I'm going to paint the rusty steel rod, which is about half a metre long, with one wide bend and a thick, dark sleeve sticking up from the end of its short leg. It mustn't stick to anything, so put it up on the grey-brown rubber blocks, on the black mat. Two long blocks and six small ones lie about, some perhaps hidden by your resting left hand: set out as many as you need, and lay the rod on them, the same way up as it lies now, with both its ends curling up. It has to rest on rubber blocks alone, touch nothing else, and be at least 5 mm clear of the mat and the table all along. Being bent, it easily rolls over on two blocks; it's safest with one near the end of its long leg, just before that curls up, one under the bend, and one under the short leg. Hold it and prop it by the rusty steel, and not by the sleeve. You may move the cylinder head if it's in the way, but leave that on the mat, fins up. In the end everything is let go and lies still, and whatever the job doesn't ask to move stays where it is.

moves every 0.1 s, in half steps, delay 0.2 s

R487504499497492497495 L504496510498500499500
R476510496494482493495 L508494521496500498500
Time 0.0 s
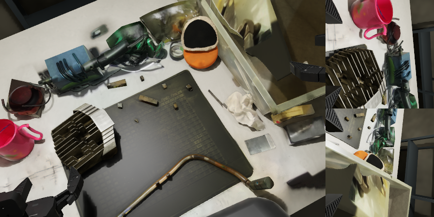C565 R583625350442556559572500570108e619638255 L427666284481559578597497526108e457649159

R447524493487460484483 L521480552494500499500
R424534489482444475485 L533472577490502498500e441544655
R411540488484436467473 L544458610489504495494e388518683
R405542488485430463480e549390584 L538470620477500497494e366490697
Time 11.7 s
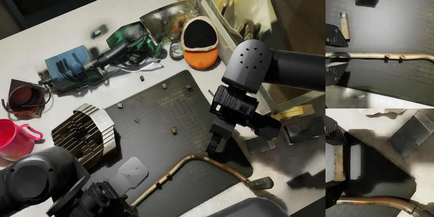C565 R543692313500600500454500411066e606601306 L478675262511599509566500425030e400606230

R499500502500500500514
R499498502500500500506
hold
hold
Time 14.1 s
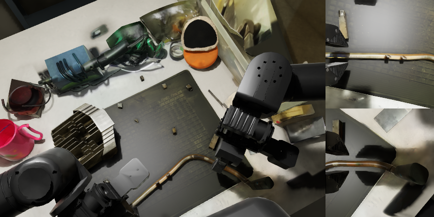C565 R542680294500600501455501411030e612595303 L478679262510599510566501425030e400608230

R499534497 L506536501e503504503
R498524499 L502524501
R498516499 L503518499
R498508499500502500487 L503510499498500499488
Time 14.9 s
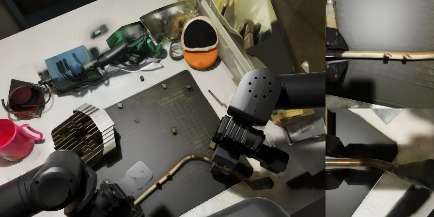C565 R542690293500600501455501411012e611599303 L480689263511599509566499425013e402612230

R500500500500500500488 L501500498500500500489
R500500500500500500488 L500502500500500500489
L500502500500500500489
hold
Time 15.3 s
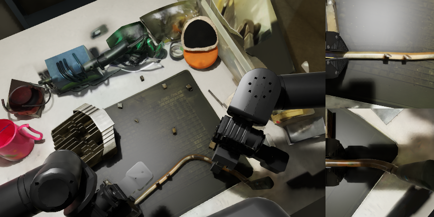C565 R542690293500600501455501411012e611599303 L480689263511599509566500425012e402611230

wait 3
R500492500 L500490500
R500482500 L500480500
R498464510 L499462506
R495450517500498500490 L497450512
R485460546500496500490 L491460535500496500490e496456520
R477474569500492500490 L486474553500492500490e501460524
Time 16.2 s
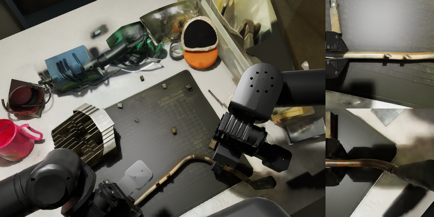C565 R542684293500600499455499411012e610597304 L480683263511599508566499425011e401607232

R471488583500492500490 L481486566500490500490
R470496587500492500490 L480496568500490500490
R476498568500494500490 L484498552500492500490
R483498545 L490498535
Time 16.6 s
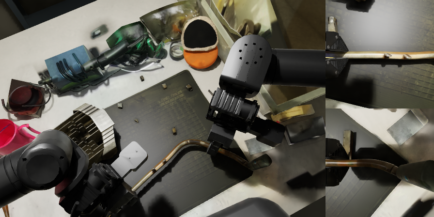C565 R538682306501600498460498408012e604596308 L478681272512599507570497428011e402602235

R492498523 L494498519e501484507
R496496509 L499496508e498484504
R498498504 L498496504
R498498504
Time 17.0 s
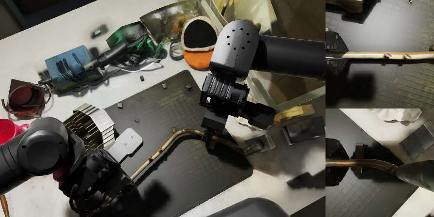C565 R535682313501600498462498407012e598596310 L476681278511599507572497430011e403601237

R498498504
R498498504
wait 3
R490502513 L493502510
R482504523 L484504522
R482514523502498501490 L485514520500498500490
R487522516 L489522515e498496499
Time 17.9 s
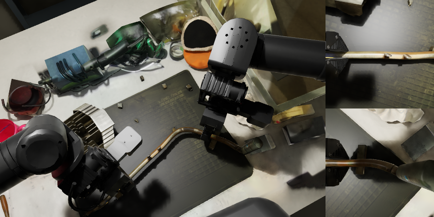C565 R534682316501600498462498407012e596597311 L474681280511599508571498430011e403600238

R494522504e487494505 L496522505e497490501
R498518499e493486506 L498516499
R502506501 L500508500
L501504498
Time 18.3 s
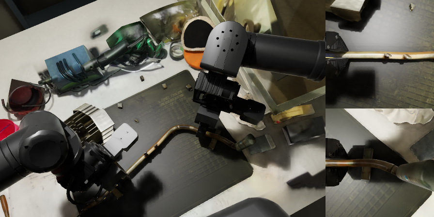C565 R532686318500600498463498407012e594597312 L472684282511599508572498430011e403600238

L502502496
hold
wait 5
R502500496 L501502498
R502502494 L502502496
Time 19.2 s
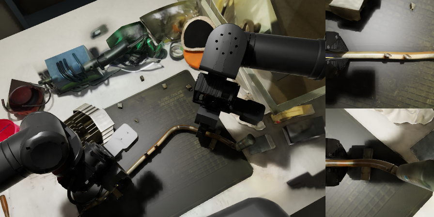C565 R532686318500600498463499407012e594596312 L472685282511599508572498431011e403600238

R500502496 L501502498
R499504497e496482505 L500504500
Re496482505 Le497486501
Le497484501
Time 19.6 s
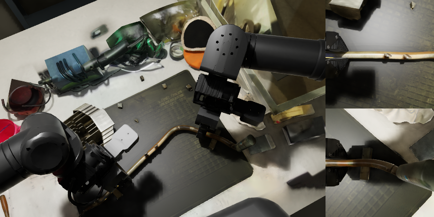C565 R532686317500600499463499407012e594596312 L473685281511599508572497431011e403600238

R501500498500500500524 L500502500502500501526
R501500498500500500524 L500502500502500501526
R499502497498500499520 L498502499500500500522
R499502497498500499508 L500500500500500500509
